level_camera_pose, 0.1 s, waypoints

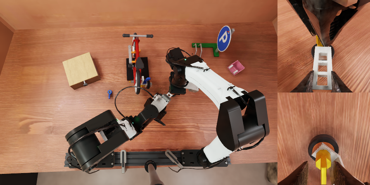R 157 722 258, 0 100 1, -7 1 -100, 31. L 108 727 204, 64 41 65, 71 0 -70, 22. Camera 786, -2 95 32, 100 2 0
R539681314500600501493501400031 L527682301564541565571500430022

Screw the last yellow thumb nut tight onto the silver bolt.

R540677314501600499515499401032 L527681301564540565571499430016
